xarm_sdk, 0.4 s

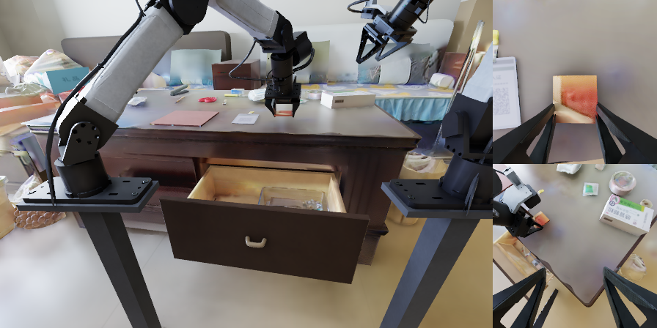R 371 -281 195, 47 33 -82, 58 -81 1, 82. L 418 -62 34, 43 -11 -90, -21 -98 2, 56. Camera -315 8 225, 89 7 -46, 6 -100 -3
right.set_servo_cartesian([371.5, -280.6, 194.5, 179.4, -35.2, 36.2])
right.set_gripper_position(714)
left.set_servo_cartesian([418.0, -61.7, 34.0, 178.7, -26.3, -11.4])
left.set_gripper_position(488)

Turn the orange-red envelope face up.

right.set_servo_cartesian([366.5, -281.7, 190.8, 180.9, -34.2, 34.8])
right.set_gripper_position(719)
left.set_servo_cartesian([409.9, -53.5, 14.5, 180.7, -23.8, -11.7])
left.set_gripper_position(455)
